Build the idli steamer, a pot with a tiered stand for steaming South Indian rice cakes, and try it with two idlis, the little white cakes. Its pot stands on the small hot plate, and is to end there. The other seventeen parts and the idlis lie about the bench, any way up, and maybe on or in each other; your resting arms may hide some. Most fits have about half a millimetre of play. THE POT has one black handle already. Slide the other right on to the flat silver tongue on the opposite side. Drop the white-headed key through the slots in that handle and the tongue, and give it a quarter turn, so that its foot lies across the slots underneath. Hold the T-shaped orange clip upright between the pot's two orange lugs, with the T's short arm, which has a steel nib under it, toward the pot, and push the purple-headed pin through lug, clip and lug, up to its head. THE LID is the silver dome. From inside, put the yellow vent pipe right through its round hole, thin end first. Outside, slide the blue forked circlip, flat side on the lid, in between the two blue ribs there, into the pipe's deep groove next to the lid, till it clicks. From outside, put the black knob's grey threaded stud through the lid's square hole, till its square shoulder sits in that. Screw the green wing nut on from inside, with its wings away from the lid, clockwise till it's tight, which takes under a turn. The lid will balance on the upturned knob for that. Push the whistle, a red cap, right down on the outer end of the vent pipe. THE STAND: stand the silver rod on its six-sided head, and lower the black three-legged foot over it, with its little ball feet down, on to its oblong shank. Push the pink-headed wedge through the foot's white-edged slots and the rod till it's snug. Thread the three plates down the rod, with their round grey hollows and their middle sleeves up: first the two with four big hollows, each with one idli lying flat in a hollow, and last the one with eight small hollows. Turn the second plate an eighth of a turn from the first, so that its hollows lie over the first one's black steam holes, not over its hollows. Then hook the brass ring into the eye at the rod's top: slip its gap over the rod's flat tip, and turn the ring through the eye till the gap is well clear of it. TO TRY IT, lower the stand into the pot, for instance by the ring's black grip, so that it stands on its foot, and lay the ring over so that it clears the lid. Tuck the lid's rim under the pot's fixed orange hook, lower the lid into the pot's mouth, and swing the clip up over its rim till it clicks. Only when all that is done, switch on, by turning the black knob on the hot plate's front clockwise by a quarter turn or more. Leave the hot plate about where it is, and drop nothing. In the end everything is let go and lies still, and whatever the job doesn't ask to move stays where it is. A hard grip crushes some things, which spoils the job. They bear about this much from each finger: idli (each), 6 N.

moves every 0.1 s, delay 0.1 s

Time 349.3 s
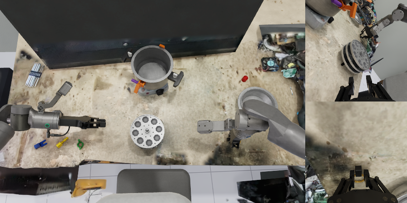C570 R574709288511599498510501599020e620607243 L458686299597526500522417450026e373629233

R496482500
R497487500
R498494499
R499498499
R499500498
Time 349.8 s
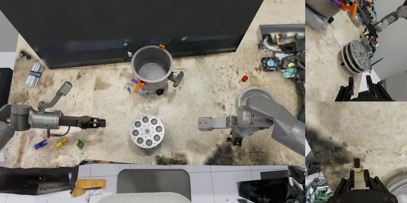C570 R573703289511599499510500600020e620605241 L458686299597526500522417450026e373629233

R499500498
R499500498
R499500498
R499500498
hold
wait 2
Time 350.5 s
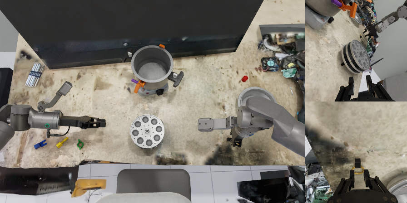C570 R573703288511599499509500600020e620605241 L458686299597526500522417450026e373629233

hold
R501500503501500499500e500499501
R505500511504497498500e500499500
R509499522509493496500e500497499
R512496533514490495500e500496497
R513492541517487494500e500494496
R512487547520484492500e500493495
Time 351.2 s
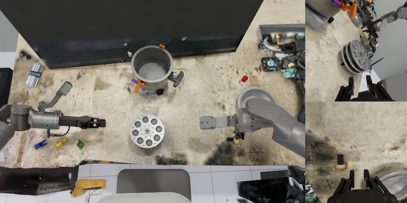C570 R578702301517597520495481598020e620604240 L458686299597526500522417450026e373629233

R509481552522480491500e500493495
R503475553523477491500e500492493
R496469552524476491500e500492492
R488465547524474491500e500492492
R479463540523471490500e500492491
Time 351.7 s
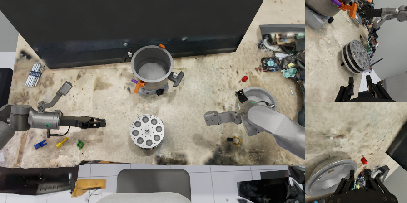C570 R578688329513574566451447569020e621600237 L458686299597526500522417450026e373629233

R471463530521470490500e500492491
R463465519519469490500e500493491
R459469509517469490500e500493490
R457476498514469491500e500493490
R457483489512470491500e500494490
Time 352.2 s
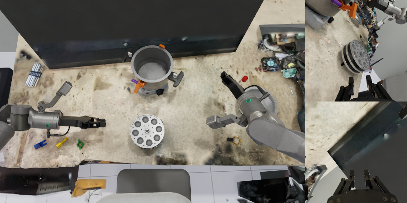C570 R558670338478548585417445510020e621597232 L458686299597526500522417450026e373629233

R460489481510471491500e500494491
R463495475507473491500e500495491
R469500473505476491500e500496491
R474503472503478493500e500496492
R481506473502482494500e500497493
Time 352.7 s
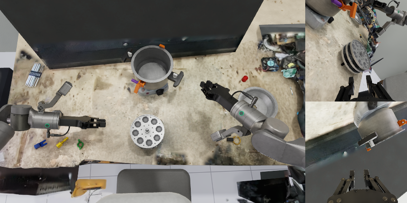C570 R540668326446543572417460462020e621595228 L458686299597526500522417450026e373629233

R487506478501486494500e500497494
R491505483500489496500e500498496
R495502490501494498500e500498498
R499502496e500499499
hold
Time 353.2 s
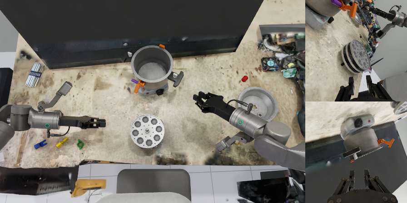C570 R535670318438545564422465448020e621594226 L458686299597526500522417450026e373629233

hold
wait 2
R500500500500499499500e499499500
R499500499501496498500e500499500
R499501497504492496500e500500500
R502503497506490494500e500500499
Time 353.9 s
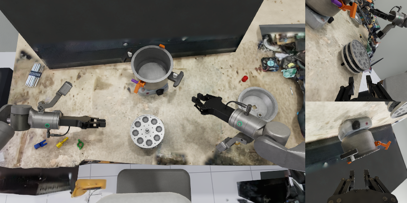C570 R534671317435546561425469442020e621594226 L458686299597526500522417450026e373629233

R504507494506487492500e500500499
R506510491506484490500e501500498
R511515488505483488500e501501498
R516520485505482486500e501501497
R521525483504482485500e501501498
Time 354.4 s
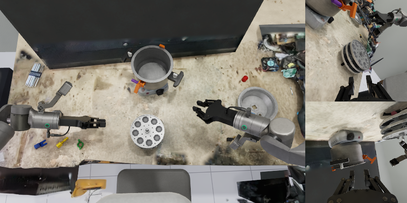C570 R536677309428554543443490418020e621594225 L458686299597526500522417450026e373629233

R528530481501482483500e501502498
R535533479500482482500e501502498
R540532480499483481500e501502498
R545532480497485481500e501502498
R547529482496487482500e501502498
